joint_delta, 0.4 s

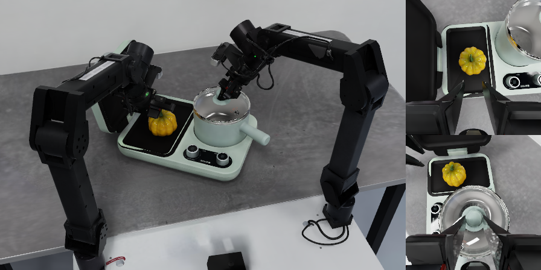R joints 26 88 77 -47 -15 -21, 335 -96 182, 32 41 -85, 78 -62 -1, 29. L joints -31 89 73 -45 3 6, 324 106 163, 37 -27 -89, -60 -80 -1, 32. Camera -630 192 963, 71 -17 -68, -23 -97 0

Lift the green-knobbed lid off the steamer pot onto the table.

R434534596432477454471 L500500500500500500499
